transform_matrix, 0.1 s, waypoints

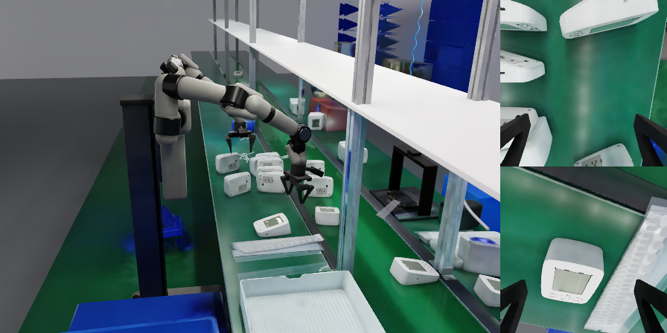R 443 -230 134, -7 -2 -100, 35 -94 0, 90. L 287 241 172, 1 -20 -98, -100 -4 0, 90. Camera 73 -1745 820, 12 93 -34, 99 -13 0
right matrix: 0.936 0.347 -0.065 0.443 0.346 -0.938 -0.022 -0.230 -0.069 -0.002 -0.998 0.134; gripper: 0.090
left matrix: 0.037 -0.999 0.011 0.287 -0.978 -0.038 -0.203 0.241 0.204 -0.004 -0.979 0.172; gripper: 0.090

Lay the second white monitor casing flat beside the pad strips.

right matrix: 0.938 0.340 -0.074 0.442 0.339 -0.941 -0.028 -0.234 -0.079 0.001 -0.997 0.133
left matrix: 0.036 -0.999 0.010 0.287 -0.978 -0.037 -0.207 0.241 0.207 -0.002 -0.978 0.172
